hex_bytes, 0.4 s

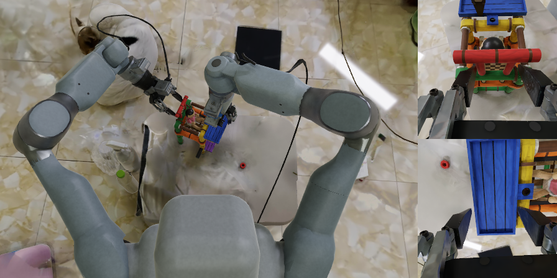R 44 1085 482, 2 100 0, -92 2 40, 62. L -97 1073 516, 65 70 -28, -40 0 -92, 53. Camera 1285, 0 94 35, 100 0 0

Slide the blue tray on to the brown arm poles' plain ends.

7566056B36BBA159A56477FF8006B78008008007A7
